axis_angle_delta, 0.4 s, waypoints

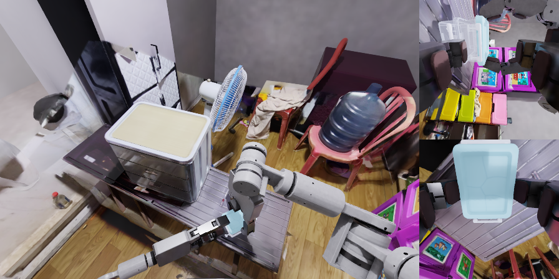R 408 -125 80, 0 0 -100, 92 39 0, 80. L 369 -60 98, 42 -91 -9, 0 -10 100, 98. Base. Camera 62 1 942, 69 0 -73, 0 -100 0

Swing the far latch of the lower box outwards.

right position: -0.4 0.0 -0.3; rotation: 0.57 0.48 0.67 0.6; gripper: 3.0
left position: -0.4 0.9 -1.3; rotation: 0.38 0.91 0.19 1.1; gripper: 10.1
base: 0.0 0.0 0.1
